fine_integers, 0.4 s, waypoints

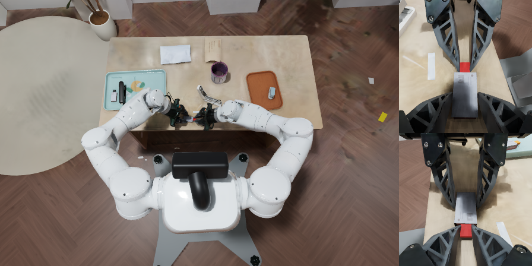R 403 20 12, 11 73 -67, 99 -14 0, 13. L 411 75 12, -9 -59 -80, -99 15 0, 30. Camera -39 -3 1189, 30 0 -95, -1 -100 -1
40332,2040,1189,-18670,-16178,-8333,1281,41113,7468,1244,17011,-19707,5603,3038

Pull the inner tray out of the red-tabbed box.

39825,-747,1201,-18655,-16218,-8367,704,41100,7645,1074,17101,-19725,5547,2018
